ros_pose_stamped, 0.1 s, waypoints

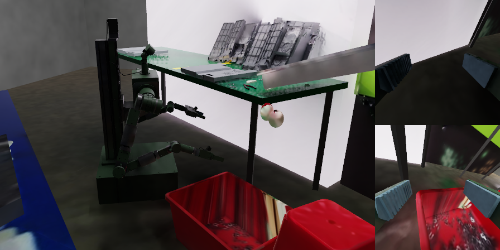R 479 -406 398, 93 -1 -36, 12 -94 32, 86. L 543 398 398, 92 -2 -38, -2 -100 0, 86. Base. Camera 24 -2117 1253, 15 93 -34, 99 -15 0
right_pose: {position: {x: 0.4790, y: -0.4057, z: 0.3979}, orientation: {x: 0.813, y: 0.141, z: 0.556, w: 0.102}}
right_gripper: {position: 0.0858}
left_pose: {position: {x: 0.5433, y: 0.3975, z: 0.3981}, orientation: {x: 0.831, y: -0.008, z: 0.556, w: 0.006}}
left_gripper: {position: 0.0859}
base: {forward: 0.0000, left: 0.0000, turn_left: 0.000}

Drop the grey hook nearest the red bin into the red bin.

right_pose: {position: {x: 0.4792, y: -0.4060, z: 0.3981}, orientation: {x: 0.813, y: 0.141, z: 0.556, w: 0.103}}
left_pose: {position: {x: 0.5433, y: 0.3975, z: 0.3977}, orientation: {x: 0.831, y: -0.007, z: 0.556, w: 0.006}}
base: {forward: 0.0036, left: 0.0069, turn_left: 0.024}
